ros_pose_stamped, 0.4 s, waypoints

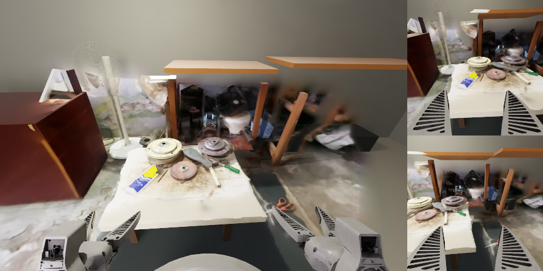R 345 -255 235, 95 1 -32, 0 -100 -1, 119. L 335 273 221, 93 3 -37, 2 -100 -2, 119. Base. Camera 37 26 665, 87 -1 -50, 0 -100 1
right_pose: {position: {x: 0.3445, y: -0.2546, z: 0.2354}, orientation: {x: -0.813, y: 0.001, z: -0.582, w: 0.006}}
right_gripper: {position: 0.1188}
left_pose: {position: {x: 0.3355, y: 0.2734, z: 0.2208}, orientation: {x: -0.827, y: -0.004, z: -0.562, w: 0.016}}
left_gripper: {position: 0.1192}
base: {forward: 0.0000, left: 0.0000, turn_left: 0.000}

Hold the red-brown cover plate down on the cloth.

right_pose: {position: {x: 0.3443, y: -0.2546, z: 0.2354}, orientation: {x: -0.813, y: 0.001, z: -0.582, w: 0.006}}
base: {forward: 0.0204, left: -0.0017, turn_left: -0.002}
